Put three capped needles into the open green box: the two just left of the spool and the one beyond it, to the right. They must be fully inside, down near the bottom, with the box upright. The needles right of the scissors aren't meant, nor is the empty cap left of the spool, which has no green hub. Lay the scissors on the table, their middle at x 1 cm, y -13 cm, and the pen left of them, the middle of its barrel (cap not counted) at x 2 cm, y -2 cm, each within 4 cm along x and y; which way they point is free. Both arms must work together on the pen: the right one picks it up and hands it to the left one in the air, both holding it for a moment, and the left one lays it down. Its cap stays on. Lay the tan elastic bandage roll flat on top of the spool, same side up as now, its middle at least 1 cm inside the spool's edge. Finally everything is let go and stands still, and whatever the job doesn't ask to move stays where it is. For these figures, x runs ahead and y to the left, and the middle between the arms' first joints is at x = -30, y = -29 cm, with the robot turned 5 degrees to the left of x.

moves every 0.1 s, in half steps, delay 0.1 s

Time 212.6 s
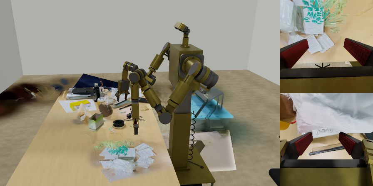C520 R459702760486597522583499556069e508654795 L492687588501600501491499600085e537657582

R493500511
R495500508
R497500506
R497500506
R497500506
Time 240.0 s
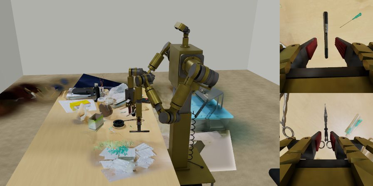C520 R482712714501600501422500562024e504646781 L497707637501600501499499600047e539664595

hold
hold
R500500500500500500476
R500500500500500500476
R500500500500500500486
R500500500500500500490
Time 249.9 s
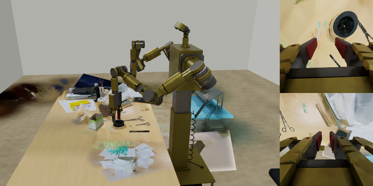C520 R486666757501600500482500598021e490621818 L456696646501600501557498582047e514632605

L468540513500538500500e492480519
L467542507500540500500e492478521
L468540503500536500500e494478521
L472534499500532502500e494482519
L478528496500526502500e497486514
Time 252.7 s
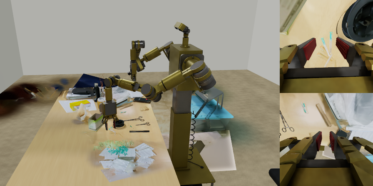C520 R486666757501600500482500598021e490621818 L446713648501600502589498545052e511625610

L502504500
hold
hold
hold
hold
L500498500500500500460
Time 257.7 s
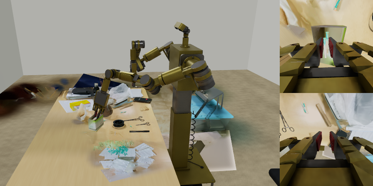C520 R486666757501600500482500598021e490621818 L418699662470595501590529468013e510614622

Le499506492
Le499506490
Le499506490
Le499506490
L500498500500500500511e501508492
L500498498500500500511e501510494
L500490500502500500509e501506492
L500482500
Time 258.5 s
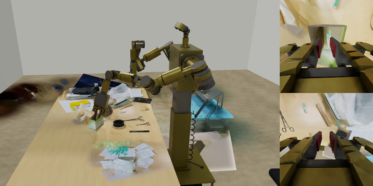C520 R486666757501600500482500598021e490621818 L418699662470595501590529468021e510616621

L500478500502496502500
L500478498504492502500
L498478500508484503500
L498480500512476503500
L500480500514474505500
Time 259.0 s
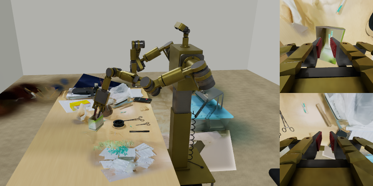C520 R486666757501600500482500598021e490621818 L418694663468595503592532479022e510617618

L498482496514474505500
L498490496508486503500
hold
hold
hold
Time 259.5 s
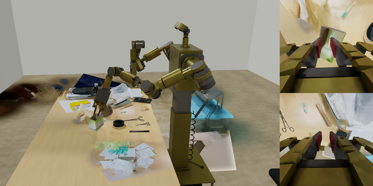C520 R486666757501600500482500598021e490621818 L418691663465593506593535494022e510621614

L500496500e500500502
L503490510502492500500e501502506
L506482521506484503500e503506510
L511472529510480505500e505512509
L515464534512474505500e505514513
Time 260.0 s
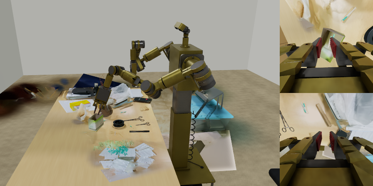C520 R486666757501600500482500598021e490621818 L419688665463593505593537504022e511621616

L516458536514470505500e506512519
L516452538517466506500e506512519
L517448534519462508500e508514519
L517446532519462508500e508514519
L519446530521464506500e508512519
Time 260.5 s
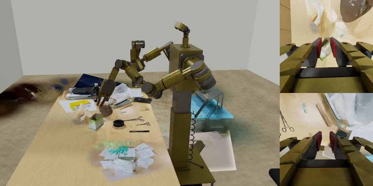C520 R486666757501600500482500598021e490621818 L424674675455589506582538543022e512625620

L516448524521466508500e508514517
L514454518521468506500e508514515
L515462514518474504500e507510513
L509472509512480503500e505506509
L506482505508488503500e504504504
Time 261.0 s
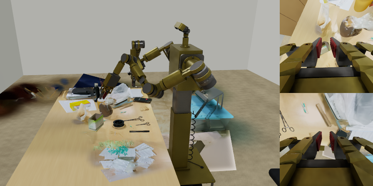C520 R486666757501600500482500598021e490621818 L427664679450586507566533568022e514627624

L502494500e502504500
hold
hold
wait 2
L498504500502496500500e502502500
L496516500504490500500e504510502
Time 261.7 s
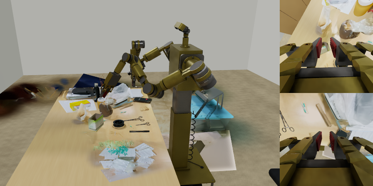C520 R486666757501600500482500598021e490621818 L428662680449585508563531571022e515628624

L494534497506482501500e508520503
L494552495508474501500e512528503
L494566497510470503500e516536504
L494572497514466503500e520540504
L498580498516464504500e524542504
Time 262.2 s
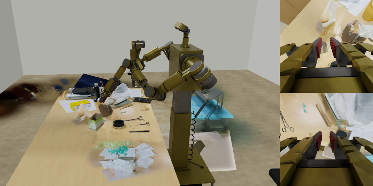C520 R486666757501600500482500598021e490621818 L426674679445584503544525586022e518635625

L502584502515462506500e527546507
L507582507515464508500e527544509
L511582509515468508500e530544505
L515576514517470508500e529540507
L517568514517474506500e529536507
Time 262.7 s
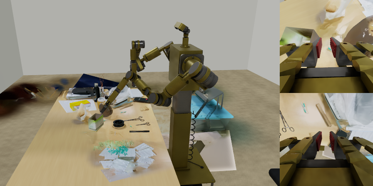C520 R486666757501600500482500598021e490621818 L427697681439579497507509599022e525647627

L517560514515480506500e526532505
L517550514512482505500e522526504
L513536511508488503500e515516506
L509520507506494503500e510510503
L504508502e506506501
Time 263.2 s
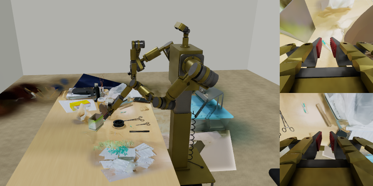C520 R486666757501600500482500598021e490621818 L430708684437578495492500600022e530653628

hold
hold
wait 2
L502500500500500500509
L504502500500498500509
L504502500500498500507
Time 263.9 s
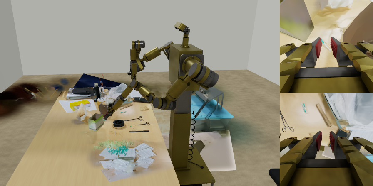C520 R486666757501600500482500598021e490621818 L431708684437577496492499600026e531654628

L504502500
L502502500
L500504500
L500506500
L500504500e509506509
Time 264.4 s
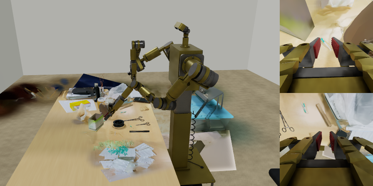C520 R486666757501600500482500598021e490621818 L431709684437577495491499600029e532654629

L500504500e509506509
L502504500
hold
hold
hold
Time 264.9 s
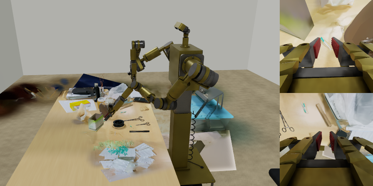C520 R486666757501600500482500598021e490621818 L431710684437577495491499600029e533655629

hold
L500502500
L498504502500502500500
L498504502
L500506502
L500506502500502500500
L500504500
L500504500
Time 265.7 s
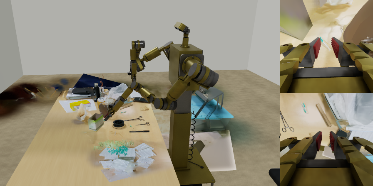C520 R486666757501600500482500598021e490621818 L431711685436577496493499600029e533655629

hold
hold
hold
hold
L500502500500502500478
L500502500500502500478
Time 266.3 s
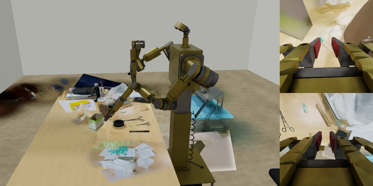C520 R486666757501600500482500598021e490621818 L431711685436577497493499600025e533655629

L500502498500500500485
hold
hold
hold
L500490500
L500480500500500500508
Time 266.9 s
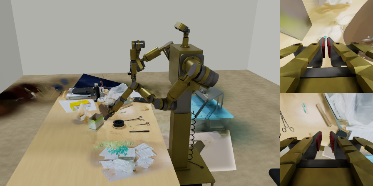C520 R486666757501600500482500598021e490621818 L431711685436577497493499600006e533655629

L500476500
L498474500
L498474500
L500476502
L500476502499504494500
